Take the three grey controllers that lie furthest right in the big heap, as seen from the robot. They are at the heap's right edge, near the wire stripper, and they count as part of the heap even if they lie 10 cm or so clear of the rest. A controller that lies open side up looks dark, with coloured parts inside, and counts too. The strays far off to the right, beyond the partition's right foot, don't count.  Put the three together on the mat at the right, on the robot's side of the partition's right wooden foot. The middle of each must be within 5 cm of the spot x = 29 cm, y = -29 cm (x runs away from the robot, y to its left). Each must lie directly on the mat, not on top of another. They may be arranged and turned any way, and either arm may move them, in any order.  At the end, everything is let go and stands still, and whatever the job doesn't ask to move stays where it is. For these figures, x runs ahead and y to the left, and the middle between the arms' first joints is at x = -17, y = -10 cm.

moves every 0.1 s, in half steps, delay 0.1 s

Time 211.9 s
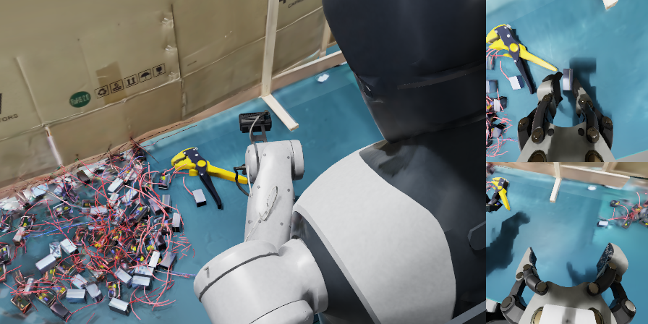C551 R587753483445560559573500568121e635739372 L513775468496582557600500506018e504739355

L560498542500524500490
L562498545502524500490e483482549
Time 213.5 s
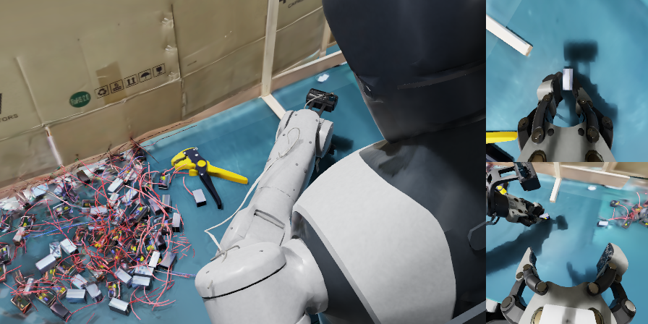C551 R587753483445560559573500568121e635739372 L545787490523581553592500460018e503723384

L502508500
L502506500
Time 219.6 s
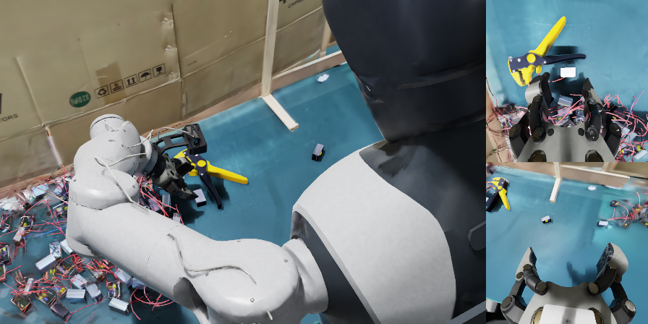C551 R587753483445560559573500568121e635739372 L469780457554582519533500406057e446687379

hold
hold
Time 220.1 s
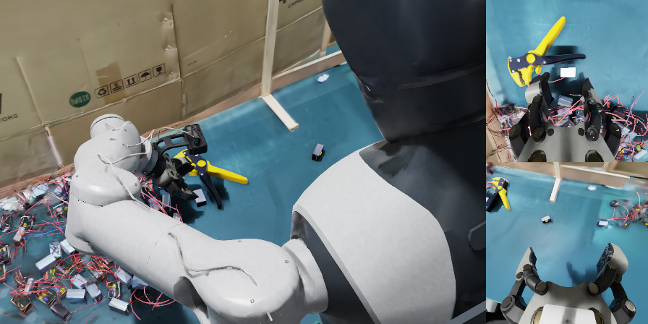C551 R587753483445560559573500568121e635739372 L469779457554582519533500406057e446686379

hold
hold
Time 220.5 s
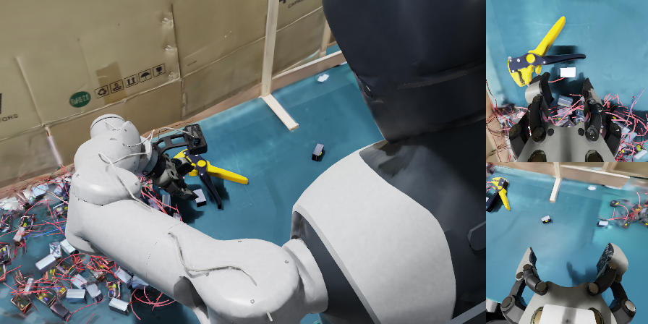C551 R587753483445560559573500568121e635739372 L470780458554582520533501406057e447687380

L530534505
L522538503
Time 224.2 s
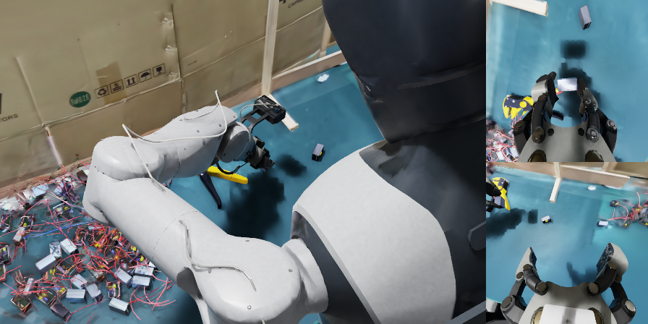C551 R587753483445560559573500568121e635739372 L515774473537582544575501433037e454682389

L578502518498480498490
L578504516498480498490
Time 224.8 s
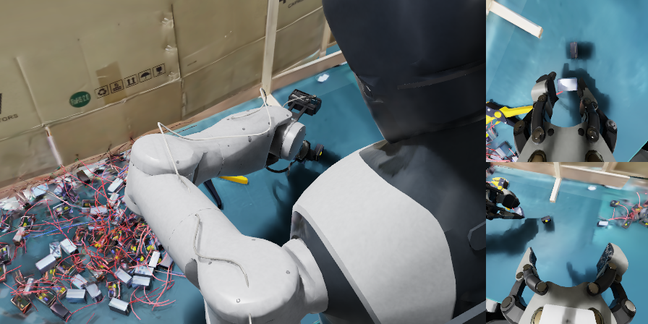C551 R587753483445560559573500568121e635739372 L535776479526582551588501453037e468690396

L551518510498488500490
L536524506498492500490
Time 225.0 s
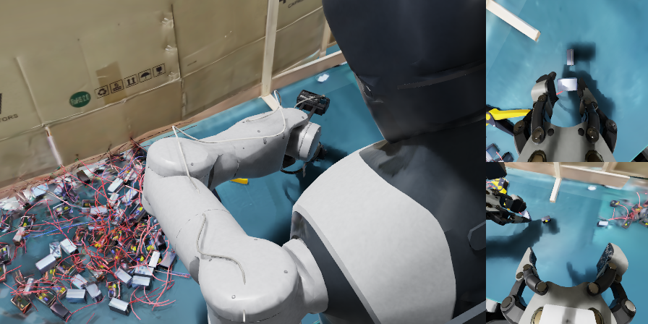C551 R587753483445560559573500568121e635739372 L541778480524582552590500457037e473693397

L523532509500492500490
L524532503500494498490
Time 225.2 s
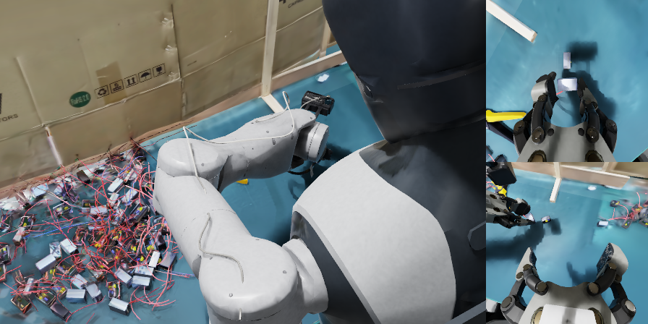C551 R587753483445560559573500568121e635739372 L543781481522582553592501460037e477695398

L514530501
L504526501
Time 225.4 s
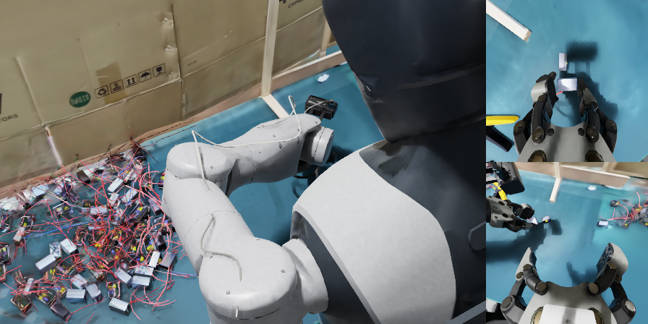C551 R587753483445560559573500568121e635739372 L544784482522582553592500462037e479697398

L502524498
L504518501
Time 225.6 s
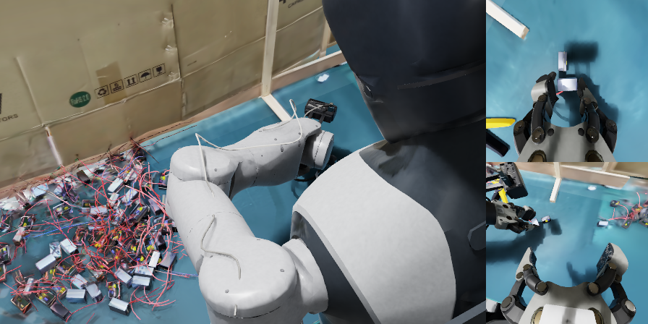C551 R587753483445560559573500568121e635739372 L544786481522582553592500462037e480699397

L504514501
L504514501
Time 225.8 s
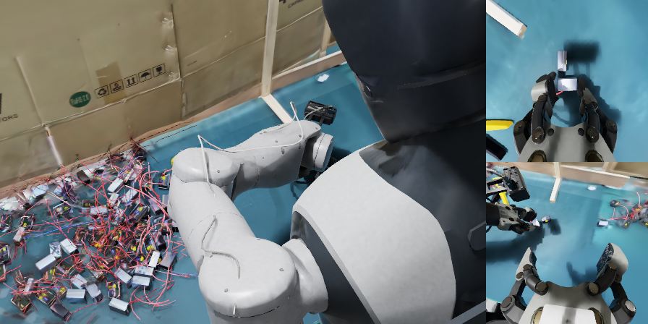C551 R587753483445560559573500568121e635739372 L544788481522582553592500462037e481699397

L504514501e508520494
L504510499e506518493
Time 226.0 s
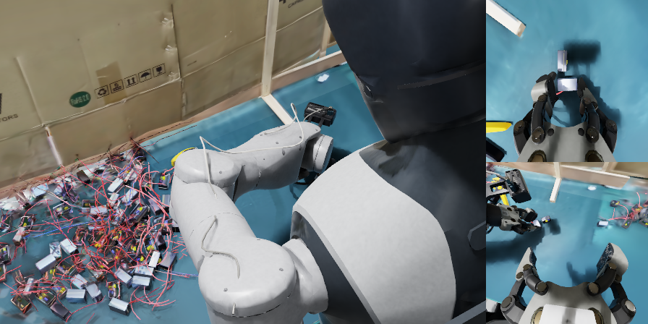C551 R587753483445560559573500568121e635739372 L544789482521582554592501461037e482701397

L504508499
L502506500
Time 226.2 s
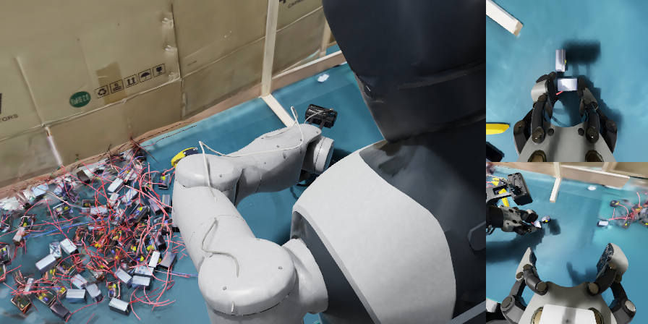C551 R587753483445560559573500568121e635739372 L544790481522582553592500462037e482702396

L502502500500500500515
L504500501500500500515
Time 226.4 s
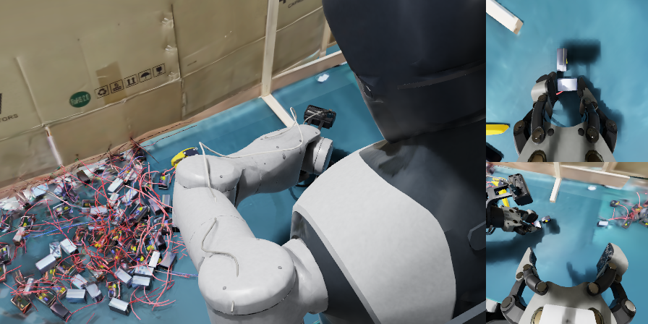C551 R587753483445560559573500568121e635739372 L544790481522582553592500462038e482702396

L504500501500500500512
hold
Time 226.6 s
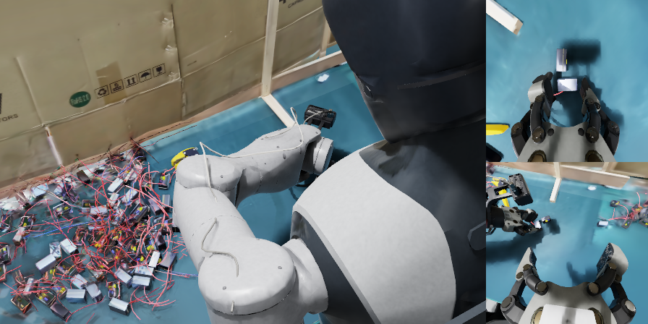C551 R587753483445560559573500568121e635739372 L544790481521582553592501462050e482702396

hold
hold
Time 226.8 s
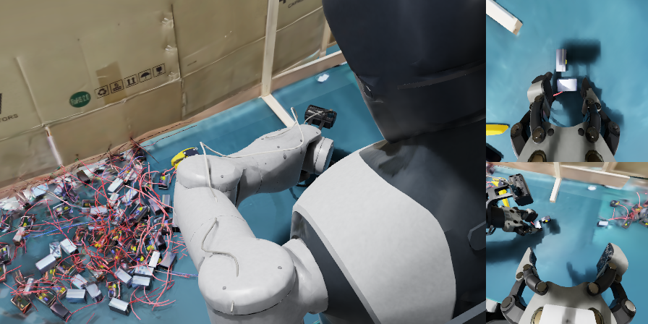C551 R587753483445560559573500568121e635739372 L545790481522582553592500462050e482702396

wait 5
L500482500
L500464500
L493438503
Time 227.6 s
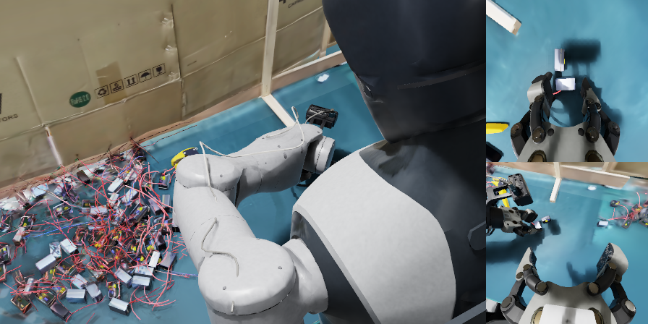C551 R587753483445560559573500568121e635739372 L545787481522582553592500462050e481700397

L487422501
L464434498500496500500
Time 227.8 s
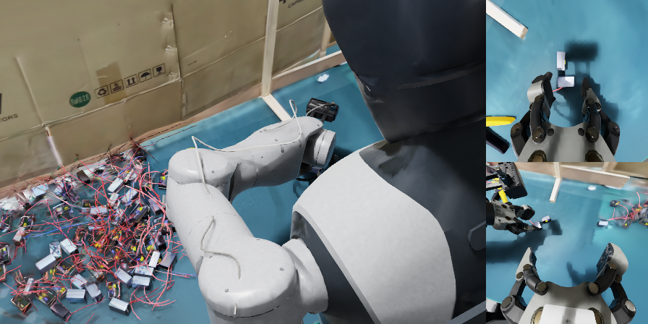C551 R587753483445560559573500568121e635739372 L544780481521582553592500462050e477697397

L442456495498492500500
L428470490496490501500e444490477
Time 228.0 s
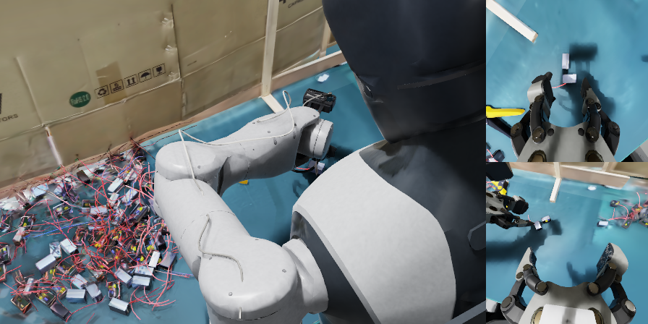C551 R587753483445560559573500568121e635739372 L539776480520583553593500464050e472694396

L430476490498490502490e447496473
L430486490498488500490
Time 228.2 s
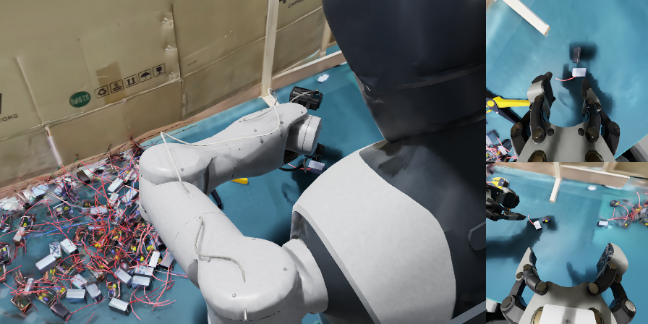C551 R587753483445560559573500568121e635739372 L532773479518583553595500468047e467693394

L427494486496490499493
L453494491496494499500
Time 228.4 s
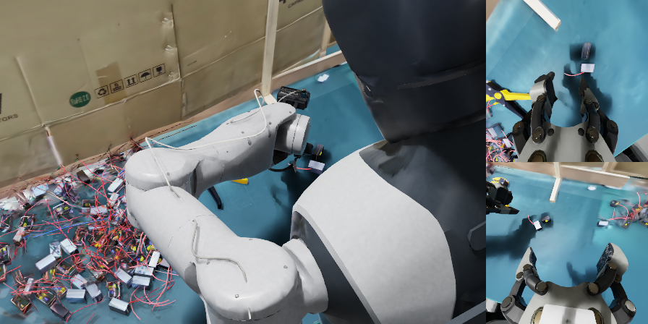C551 R587753483445560559573500568121e635739372 L524772478516584552596500471041e463693391

L450494493498492502500
L441496489498492500500
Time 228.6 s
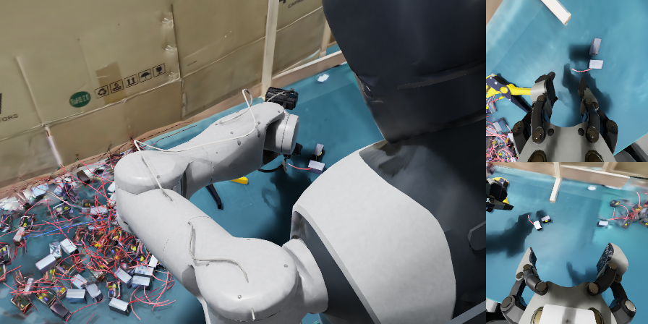C551 R587753483445560559573500568121e635739372 L521772477515585551596500473041e459692389

L423498489496488501500
L450498493498492502500
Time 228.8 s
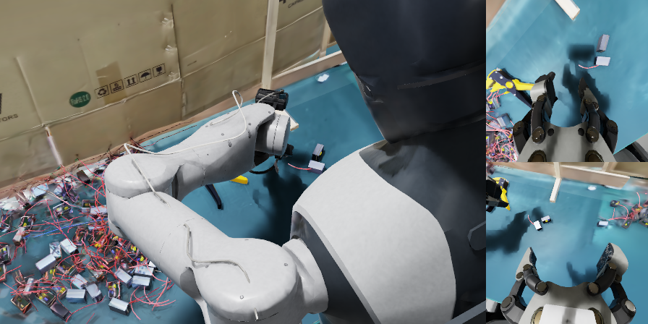C551 R587753483445560559573500568121e635739372 L512772475512585551597500477041e456691387

L454496494498494500500e476506478
L439500490496492499500e472506471
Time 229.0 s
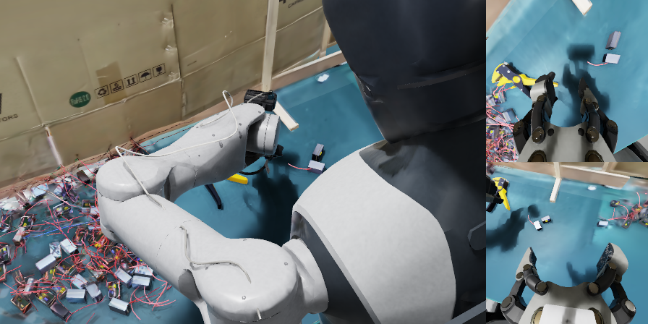C551 R587753483445560559573500568121e635739372 L509771475511586550598500478041e453691385

L423504489496488501500
L453502491498492500500
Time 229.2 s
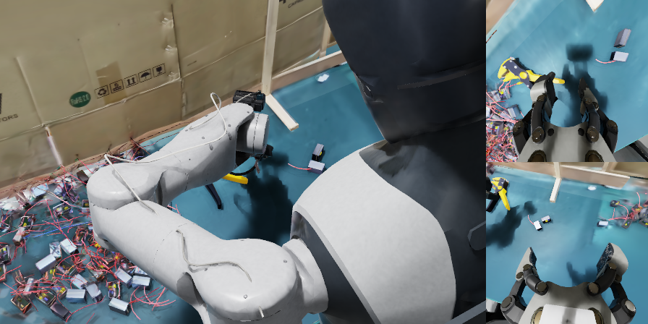C551 R587753483445560559573500568121e635739372 L501772474509587549599500483041e451691383

L455502490498494500500
L441502489496492499500
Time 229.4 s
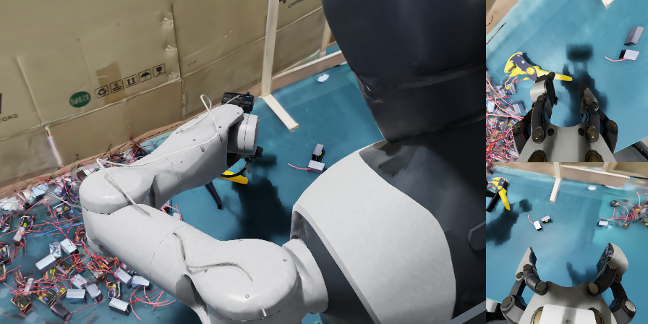C551 R587753483445560559573500568121e635739372 L497772473508587549599499484041e449691380

L423506487496490501500
L448502492498492502500
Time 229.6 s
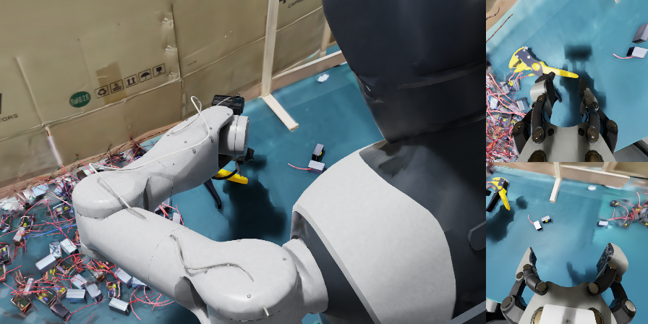C551 R587753483445560559573500568121e635739372 L490773472506588548599499488041e447691378

L450504493498492502500e486508478
L441508489498492500500e483510474
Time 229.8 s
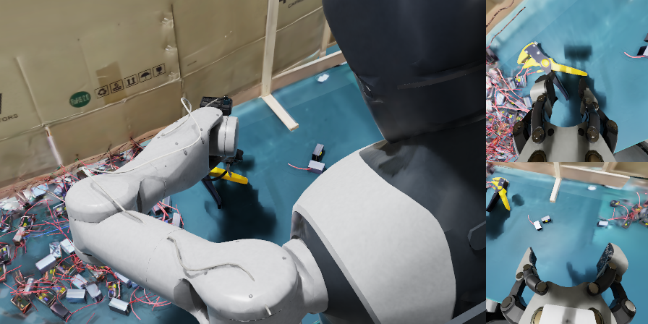C551 R587753483445560559573500568121e635739372 L486773471505588547599500490041e445691376

L423512487496488499500
L449508490498492500500
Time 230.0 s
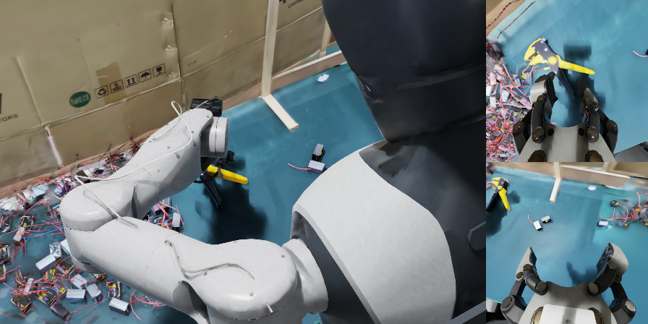C551 R587753483445560559573500568121e635739372 L478774470503589546600500494041e443691374

L452506493498494500500
L441512489496494499500
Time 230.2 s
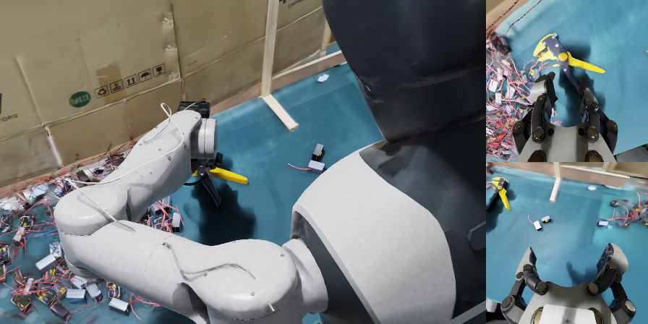C551 R587753483445560559573500568121e635739372 L475775469503589546600499495041e442691372

L427514487496490501500
L449510490498492502500
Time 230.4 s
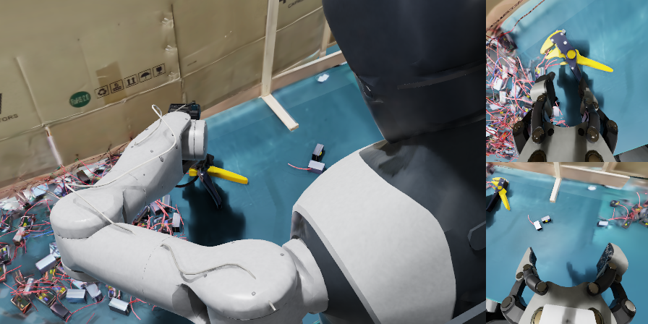C551 R587753483445560559573500568121e635739372 L467776468501589545600500498041e441691371

L461508491498494502500
L463510492498494500500e495512487
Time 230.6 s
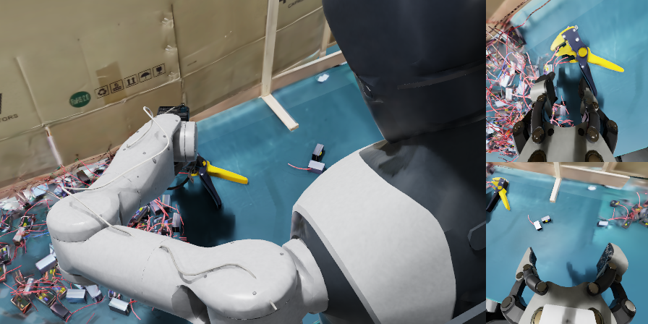C551 R587753483445560559573500568121e635739372 L463777468500590544600500500041e441691369

L463510492498494500500e495512485
L471508493
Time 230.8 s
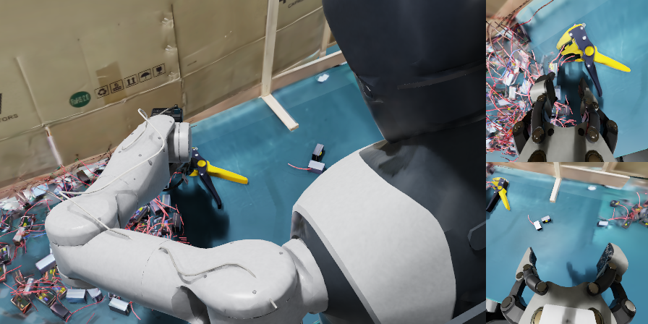C551 R587753483445560559573500568121e635739372 L460778467499590543600500502041e440692368

L477504495500498500500
L479504495500496500500
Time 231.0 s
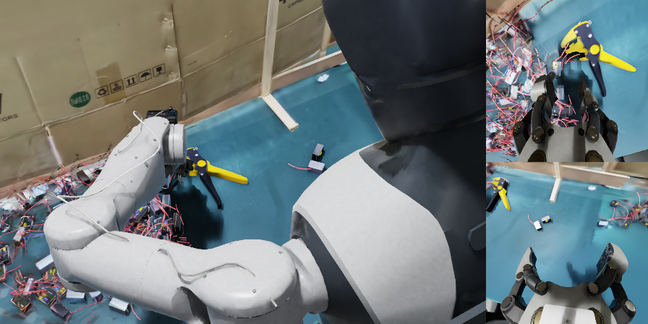C551 R587753483445560559573500568121e635739372 L457778466499590543600500502041e440692367

L482504498
L484504498
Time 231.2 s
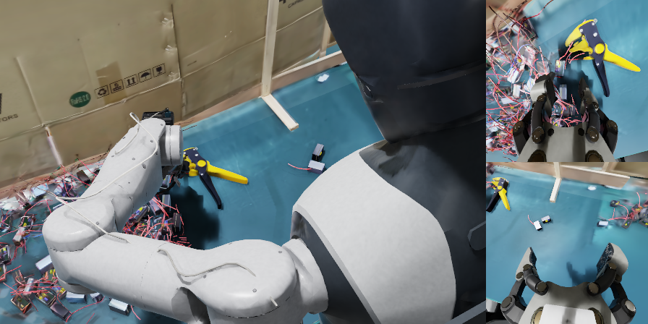C551 R587753483445560559573500568121e635739372 L456779466498590543600500503041e440692367

L484502498498498500500
L484502496
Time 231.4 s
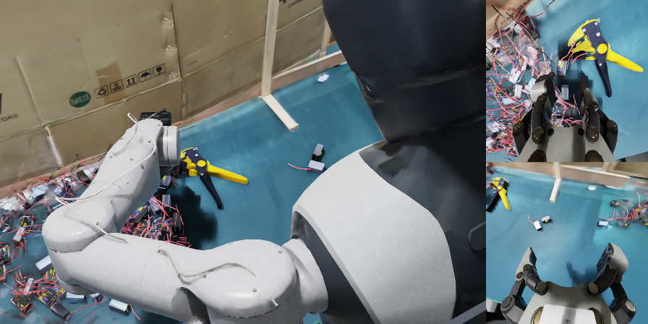C551 R587753483445560559573500568121e635739372 L454779465498590543600500504041e440692367

L488502497500498500500
L494500501
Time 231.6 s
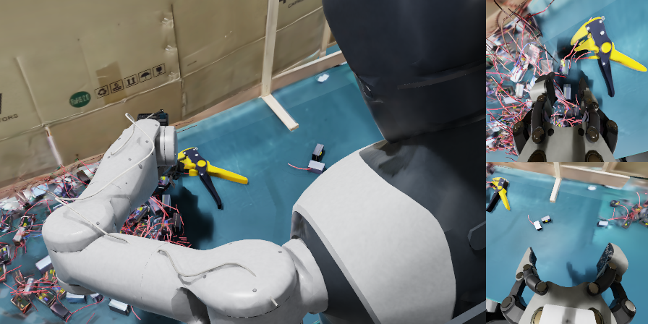C551 R587753483445560559573500568121e635739372 L453780465498591542600500504041e440692367

hold
hold
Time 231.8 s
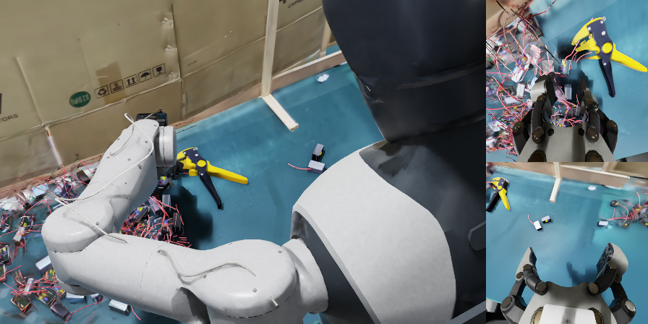C551 R587753483445560559573500568121e635739372 L453780465498591542600500504041e439692367

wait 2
L499510514500498500500
L496522526
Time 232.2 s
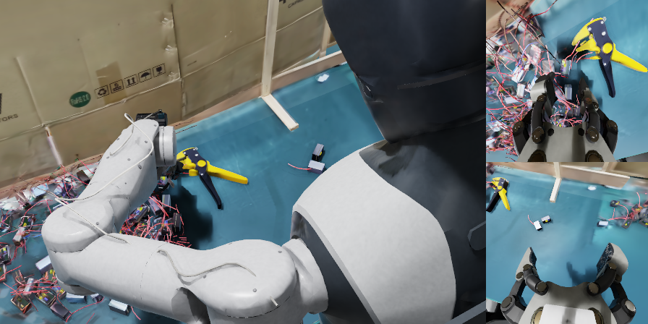C551 R587753483445560559573500568121e635739372 L452780466497590543600501505041e440693368

L502518519500498500500
L500520510
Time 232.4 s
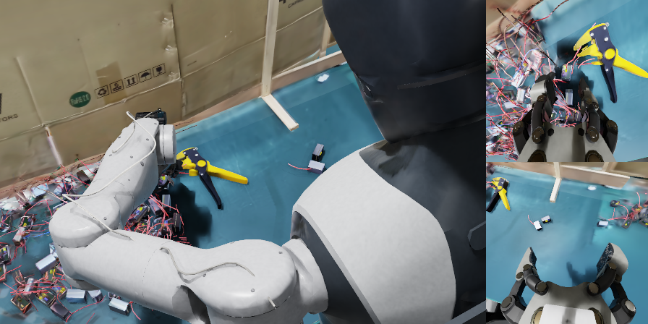C551 R587753483445560559573500568121e635739372 L452782469497590543600501506041e442694370

L500522508
L503524507
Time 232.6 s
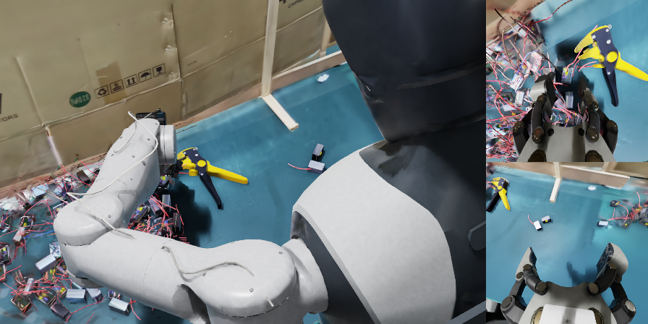C551 R587753483445560559573500568121e635739372 L452784470497590543600500506041e443695371

L501514504
L500512500
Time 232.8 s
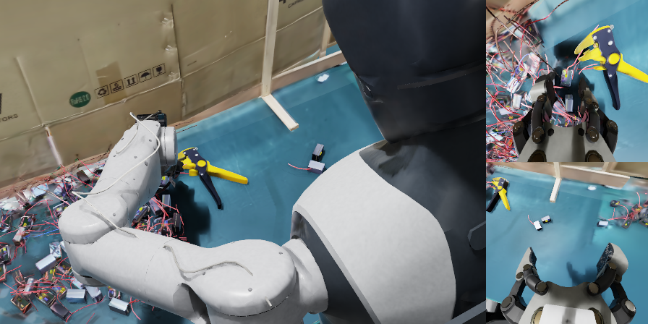C551 R587753483445560559573500568121e635739372 L452786470497590543600500506041e444696372

L500514500
L502518498
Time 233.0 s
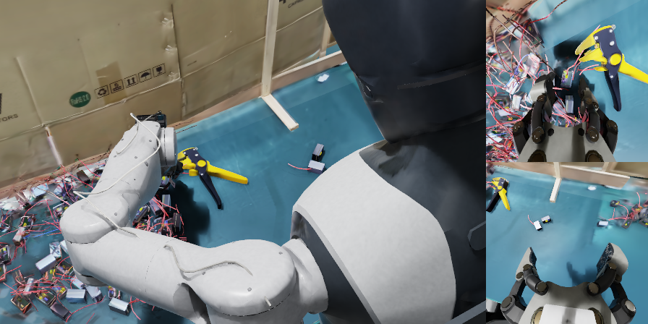C551 R587753483445560559573500568121e635739372 L452787470497590543600500507041e444696372

L502514498
L502512498
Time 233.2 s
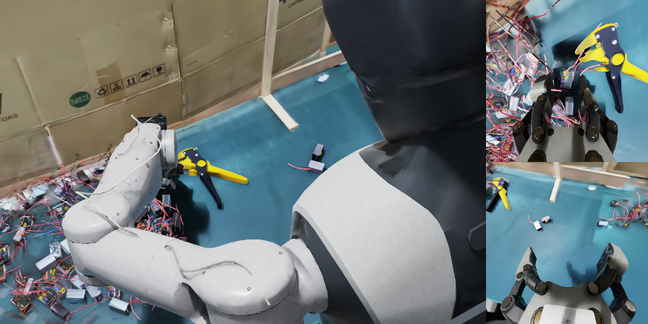C551 R587753483445560559573500568121e635739372 L452788470497590543600500507041e445697372

L502514500
L502510500
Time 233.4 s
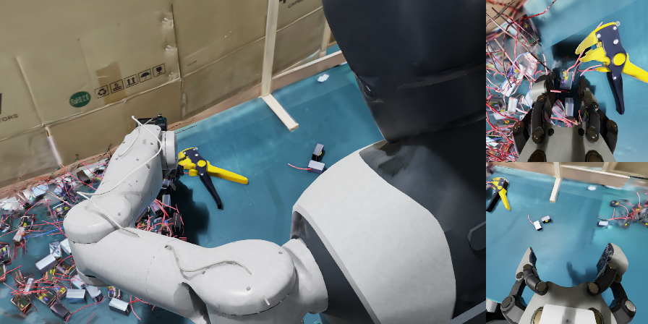C551 R587753483445560559573500568121e635739372 L452789470497590543600500507041e445698373

L502504498
hold
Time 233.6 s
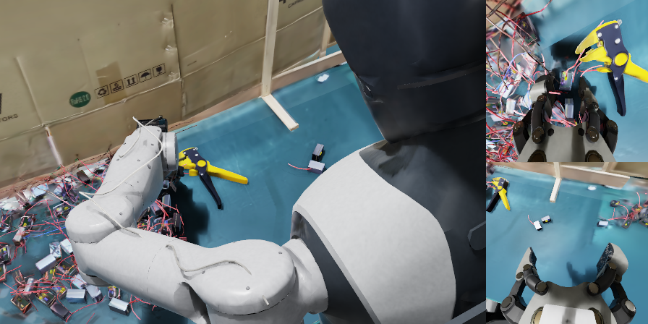C551 R587753483445560559573500568121e635739372 L452790470497590543600500507041e446698373

hold
L498506500
L498510500
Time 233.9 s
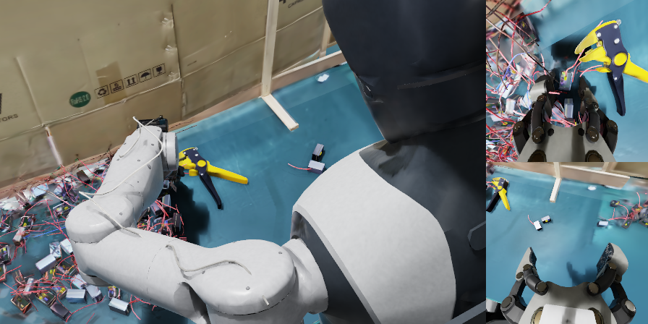C551 R587753483445560559573500568121e635739372 L452790470497590543600500506041e446698373

L500512498
L502510498
